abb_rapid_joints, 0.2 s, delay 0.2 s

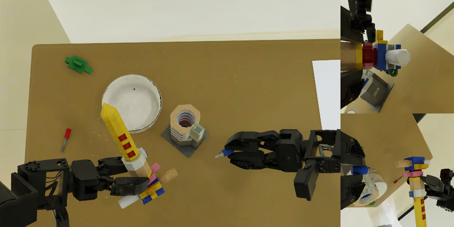R joints -25 -73 60 -92 10 -48 14, 322 -179 169, 16 87 -47, 69 25 68, 16. L joints -38 66 -77 -114 -99 -18 22, 291 38 165, 7 -91 -41, 67 35 -66, 48. Camera 154 -16 1156, 27 -3 -96, -10 -100 0
T_ROB_R: MoveAbsJ [-24.7,-72.5,60.0,-91.6,10.5,-47.6,13.8], vmax, fine, tool0;
T_ROB_R: g_MoveTo 16.3;
T_ROB_L: MoveAbsJ [-38.1,65.7,-76.8,-113.9,-99.4,-17.7,22.0], vmax, fine, tool0;
T_ROB_L: g_MoveTo 47.9;

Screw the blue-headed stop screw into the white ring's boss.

T_ROB_R: MoveAbsJ [-26.8,-67.6,58.8,-97.1,13.9,-41.0,14.8], vmax, fine, tool0;
T_ROB_R: g_MoveTo 0.0;
T_ROB_L: g_MoveTo 4.1;
